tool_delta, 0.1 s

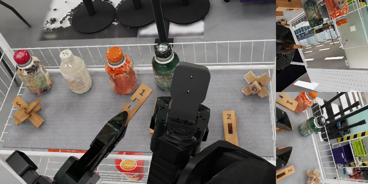R -27 592 400, 6 60 80, 94 23 -24, 36. L -145 592 380, 66 -19 72, 10 -94 -34, 8. Camera 733, -16 79 59, 98 19 0

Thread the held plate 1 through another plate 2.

R495532503501500489499 L513502496493493498492
